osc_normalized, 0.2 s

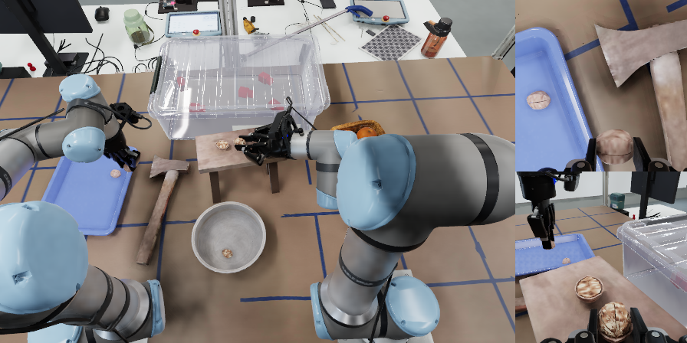R 459 -23 211, 37 86 -36, 92 -40 0, 32. L 449 327 141, 0 0 -100, -40 -92 0, 34. Camera -82 -43 935, 52 -3 -85, -6 -100 -1

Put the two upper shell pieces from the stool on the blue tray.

[0.000, 0.000, 0.000, 0.000, 0.000, 0.000, 1.00, -0.006, 0.231, -0.195, 0.000, 0.000, 0.000, 0.98]
